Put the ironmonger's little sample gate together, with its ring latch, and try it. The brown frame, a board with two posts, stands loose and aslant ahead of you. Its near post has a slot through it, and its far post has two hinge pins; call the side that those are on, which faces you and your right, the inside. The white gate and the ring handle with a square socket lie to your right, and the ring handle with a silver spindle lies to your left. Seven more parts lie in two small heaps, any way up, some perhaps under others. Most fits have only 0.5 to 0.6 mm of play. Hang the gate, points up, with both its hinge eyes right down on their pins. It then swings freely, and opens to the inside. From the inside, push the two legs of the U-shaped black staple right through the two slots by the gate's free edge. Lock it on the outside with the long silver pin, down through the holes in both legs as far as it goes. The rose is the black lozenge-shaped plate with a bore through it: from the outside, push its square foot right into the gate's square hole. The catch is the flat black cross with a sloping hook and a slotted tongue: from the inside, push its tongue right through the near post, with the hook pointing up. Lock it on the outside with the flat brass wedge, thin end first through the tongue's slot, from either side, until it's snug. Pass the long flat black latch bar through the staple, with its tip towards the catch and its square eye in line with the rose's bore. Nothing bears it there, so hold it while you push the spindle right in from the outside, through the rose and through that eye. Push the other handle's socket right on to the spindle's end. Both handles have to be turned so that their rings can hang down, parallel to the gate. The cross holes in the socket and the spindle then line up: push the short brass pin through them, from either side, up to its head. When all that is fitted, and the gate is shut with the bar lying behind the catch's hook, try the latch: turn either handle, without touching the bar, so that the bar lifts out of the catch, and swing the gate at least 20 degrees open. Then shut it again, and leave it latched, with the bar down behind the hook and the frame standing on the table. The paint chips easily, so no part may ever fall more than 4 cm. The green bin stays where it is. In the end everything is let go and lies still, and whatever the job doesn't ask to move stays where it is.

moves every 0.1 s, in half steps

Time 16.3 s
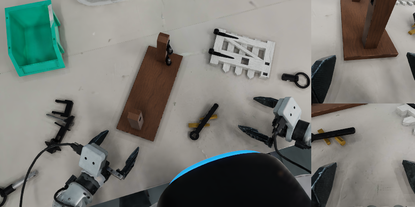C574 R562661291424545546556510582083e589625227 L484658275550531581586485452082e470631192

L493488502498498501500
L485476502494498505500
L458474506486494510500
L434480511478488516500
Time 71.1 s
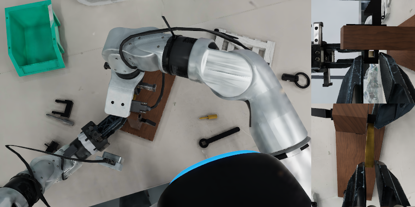C574 R491642299504599490403506523010e531584286 L488642290578498563503600500016e442606232

R497500497500498500491
R497502497
R499506496498498499491
R502504494
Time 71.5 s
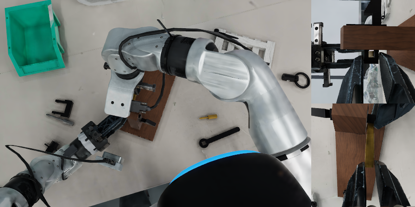C574 R491642299504599491403506523010e530584285 L488642290578498563503600500016e442606232

R506502494498502499491
R504498493
R502496492501500498491
R498496493
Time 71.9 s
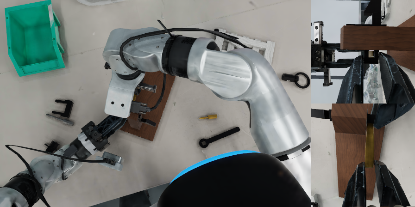C574 R492642299503600491403505525010e530583285 L488642290578498563503600500016e442606232

R496498493499494498491
R496498493
R498500491
R498500491
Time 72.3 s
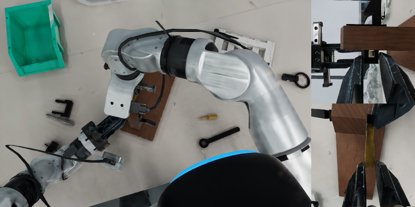C574 R491642299504600491403506524010e530583285 L488642290578498563503600500016e442606232

R498500491
R498500491
R498500491
R498500491
R498500491
R498500491
R498500493
R498500491
R498500493
R498500491
R498500491
R498500491
R501500498496500501491
R503502503495502503491
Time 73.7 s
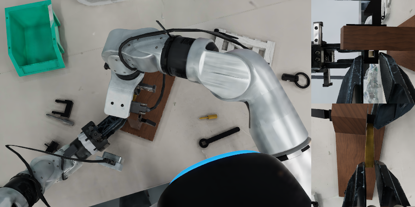C574 R491642299504600491403506524010e530583285 L488642290578498563503600500016e442606232

R503502503
R503500503
hold
R502500501
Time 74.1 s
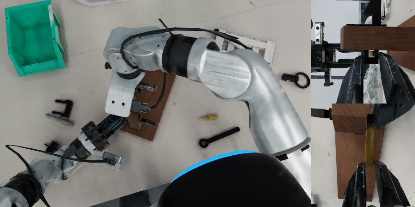C574 R491642299503599489403505524010e530584286 L488642290578498563503600500016e442606232

R502500499
hold
R501500496
hold
hold
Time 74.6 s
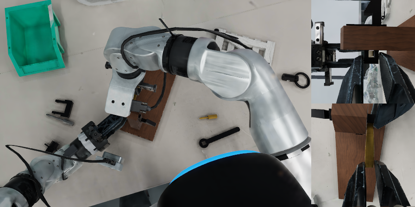C574 R492642299503599489403505525010e531584286 L488642290578498563503600500016e442606232

R499500498500498500491
R499502496
R502502494498498499491
R502500494
R504498493501500498491
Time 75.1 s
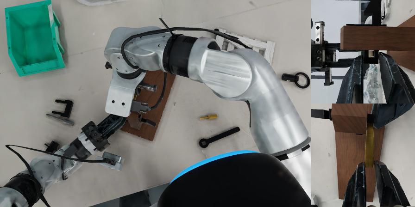C574 R492642299502599489403505525010e531583286 L488642290578498563503600500016e442606232

R502496494
R498494493502498499491
R495496494501494498491e488494492
R493498496498494499491
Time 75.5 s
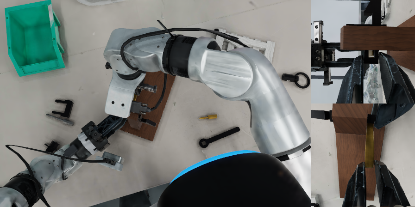C574 R492642299503600491404505526010e531582285 L488642290578498563503600500016e442606232

R495502494
R496504493
R498502491
R499500489
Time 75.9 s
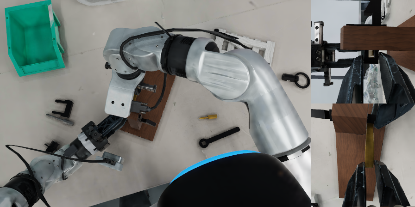C574 R492642299503599490403505525010e530583285 L488642290578498563503600500016e442606232

R499500489
R497500489
R497500491
R497500491
R498500491
R498500491
R497500491
R497500491
R497500491
R498500491
R498500491
R497500491
R497500491
R499504498496500499491
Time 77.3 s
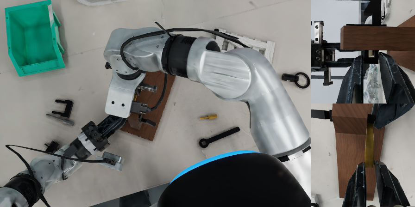C574 R492642299503599490403505526010e530582285 L488642290578498563503600500016e442606232

R501506504
R501504504
R503504505
R503504503
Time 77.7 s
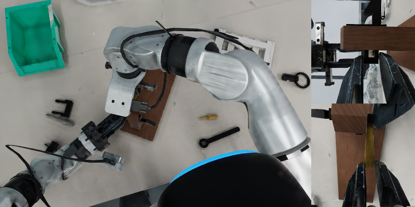C574 R492643299503599488403506525010e530584285 L488642290578498563503600500016e442606232

hold
R502504501
R502502499
R501502498
R501502498
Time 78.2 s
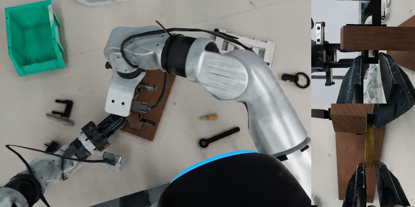C574 R492643299503599488403506525010e530584285 L488642290578498563503600500016e442606232

R501502498500502500491
R501502496
R501500496
R504498495502500499491
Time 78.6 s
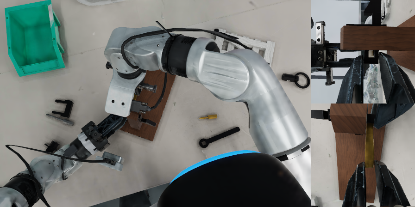C574 R492643299502599489404505527010e530583285 L488642290578498563503600500016e442606232

R499498496
R497496497502496499491
R494500498498494499491
R493504496496494501491
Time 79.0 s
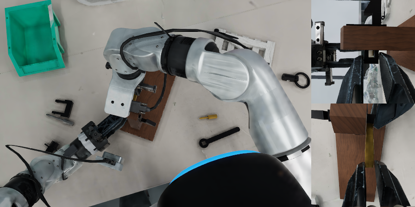C574 R492643299503599489404506526010e530583285 L488642290578498563503600500016e442606232

R497506495
R500506494498500501491
R502504492
R502500492500502500491
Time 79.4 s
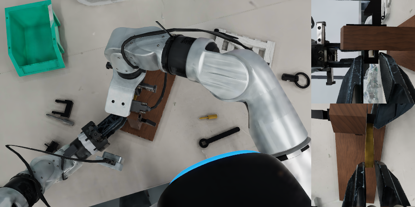C574 R492643299502599489404505527011e530583285 L488642290578498563503600500016e442606232

R498498491
R497500491501496498491
R497500491
R498498493
R498498493
R498500493
R498498493
R496498493
R498498493
R498498493
R498500493
R496500493
R498498493
R498498493
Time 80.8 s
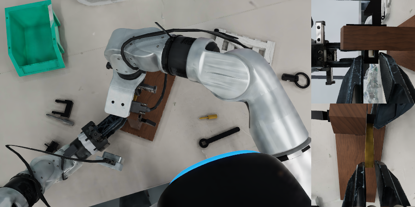C574 R492643299503599489404506527011e530583285 L488642290578498563503600500016e442606232

R498500493
R498502499500498500491
R500504506502498501491
R500504506
R503504505
R503502505
